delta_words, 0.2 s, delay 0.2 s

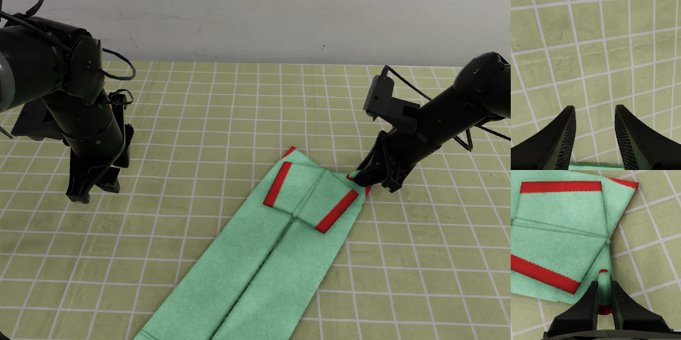R 174 490 460, -49 86 15, 33 3 94, 12. L -186 413 389, -3 97 26, 17 -25 95, 32. Camera 514, 0 72 69, 100 -1 0

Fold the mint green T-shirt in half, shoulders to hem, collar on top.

R right 9 up 10 away 13 tipaway 0 close 12 L right 0 tipaway 0 open 1
